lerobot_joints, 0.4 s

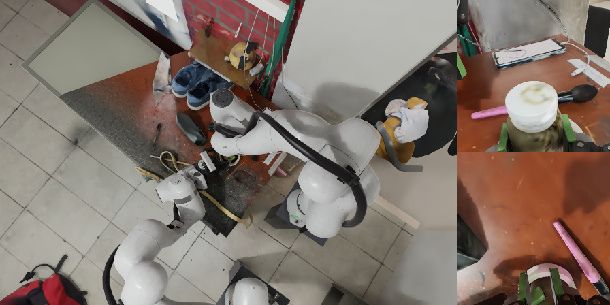R joints 20 1 -26 -146 0 146 40, 449 -279 104, -1 0 -100, -71 -71 1, 24. L joints 28 67 -57 -121 -46 146 144, 385 -223 46, -33 -91 -24, -94 34 1, 48. Camera 215 40 1373, 13 -19 -97, -82 -58 1
{"right_j1.pos": 19.8, "right_j2.pos": 1.0, "right_j3.pos": -26.0, "right_j4.pos": -145.8, "right_j5.pos": 0.1, "right_j6.pos": 146.3, "right_j7.pos": 39.9, "right_grip.pos": 27, "left_j1.pos": 28.2, "left_j2.pos": 67.2, "left_j3.pos": -56.9, "left_j4.pos": -121.1, "left_j5.pos": -46.1, "left_j6.pos": 145.7, "left_j7.pos": 143.5, "left_grip.pos": 55}

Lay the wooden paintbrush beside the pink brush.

{"right_j1.pos": 19.8, "right_j2.pos": 1.2, "right_j3.pos": -26.0, "right_j4.pos": -145.8, "right_j5.pos": 0.2, "right_j6.pos": 146.4, "right_j7.pos": 39.6, "right_grip.pos": 27, "left_j1.pos": 28.3, "left_j2.pos": 67.1, "left_j3.pos": -56.8, "left_j4.pos": -121.1, "left_j5.pos": -46.1, "left_j6.pos": 145.7, "left_j7.pos": 143.7, "left_grip.pos": 87}
